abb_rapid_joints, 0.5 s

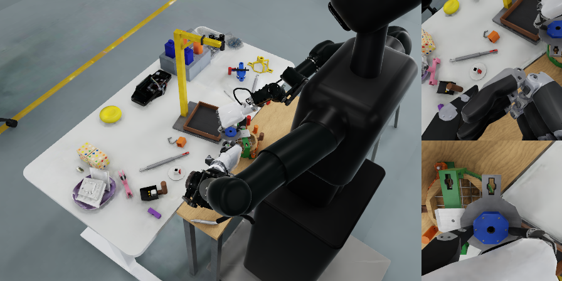R joints 53 0 10 82 -129 30 -27, 359 46 93, 1 -1 -100, 66 75 0, 43, tips -15 113 193, -15 181 201, -26 128 150, -48 134 143, -69 139 137. L joints -58 76 14 -105 -129 34 30, 283 233 190, 68 -10 -72, -45 -84 -31, 34, tips 57 128 192, 60 184 201, 60 135 146, 80 139 136, 101 145 128. Camera -145 775 1143, 40 -48 -78, -77 -64 0
T_ROB_R: MoveAbsJ [52.8,0.1,10.0,81.7,-129.0,29.9,-27.3], vmax, fine, tool0;
T_ROB_R: g_MoveTo 43.0;
T_ROB_R: Set_thumb [-14.5,112.7,192.8];
T_ROB_R: Set_index [-15.2,180.9,200.6];
T_ROB_R: Set_middle [-26.3,127.5,149.7];
T_ROB_R: Set_ring [-47.7,133.9,143.5];
T_ROB_R: Set_little [-68.8,139.3,137.3];
T_ROB_L: MoveAbsJ [-57.7,76.3,14.4,-105.0,-129.4,34.1,30.1], vmax, fine, tool0;
T_ROB_L: g_MoveTo 33.6;
T_ROB_L: Set_thumb [57.4,128.1,192.4];
T_ROB_L: Set_index [60.0,184.4,201.4];
T_ROB_L: Set_middle [59.8,135.4,146.1];
T_ROB_L: Set_ring [79.7,139.3,136.2];
T_ROB_L: Set_little [100.6,144.6,128.3];

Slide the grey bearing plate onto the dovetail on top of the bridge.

T_ROB_R: MoveAbsJ [52.4,0.5,9.6,81.0,-129.3,29.4,-27.1], vmax, fine, tool0;
T_ROB_R: g_MoveTo 0.0;
T_ROB_R: Set_thumb [-14.5,112.5,192.8];
T_ROB_L: g_MoveTo 37.2;
T_ROB_L: Set_thumb [57.4,128.3,192.4];
T_ROB_L: Set_index [60.0,184.3,201.4];
